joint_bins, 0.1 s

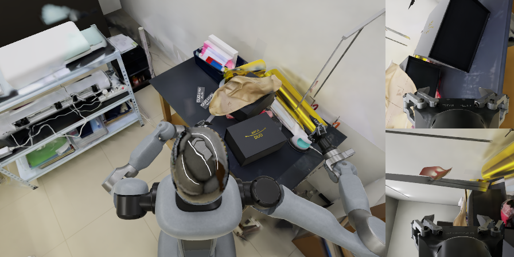R joints -150 27 87 91 147 -33 -38, 403 -581 277, 96 28 0, 2 -10 -100, 90. L joints 44 -61 10 -94 27 -22 43, 475 -110 81, 20 -88 -42, -49 28 -83, 102. Camera -198 20 1214, 53 -2 -85, -4 -100 -1

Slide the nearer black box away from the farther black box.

128 128 128 128 128 128 128 226 123 125 131 131 129 126 132 255
